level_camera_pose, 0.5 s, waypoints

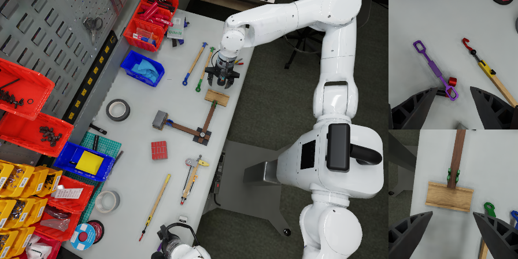R 114 871 450, -7 99 -15, -98 -4 20, 60. L -118 915 -197, -37 93 3, -43 -20 88, 49. Camera 966, 0 96 27, 100 0 0
R529718363493599485402496520060 L471729201463593503457480588049

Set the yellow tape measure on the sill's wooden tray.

R534714382496600499400496507060 L471728199461590519512485598048
